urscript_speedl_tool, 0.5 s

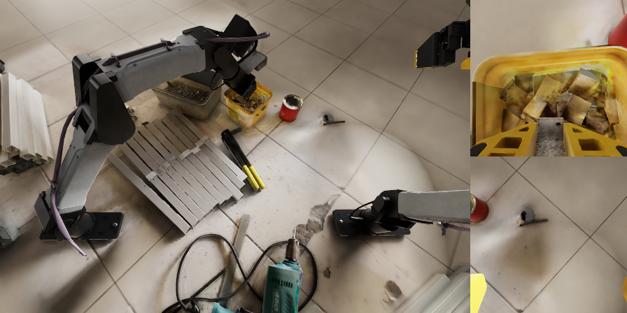R 438 235 351, 1 87 49, 100 -1 -1, 94. L 49 437 494, 42 82 39, 68 0 -73, 16. Camera 552, 2 88 47, 100 -2 0

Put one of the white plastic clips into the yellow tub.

speedl(in_tool([0.000, 0.000, 0.000, 0.00, 0.00, 0.00]), a=5) # right
rq_move(0) # right
speedl(in_tool([-0.004, 0.000, 0.026, 0.00, 0.00, 0.00]), a=5) # left
rq_move(224) # left
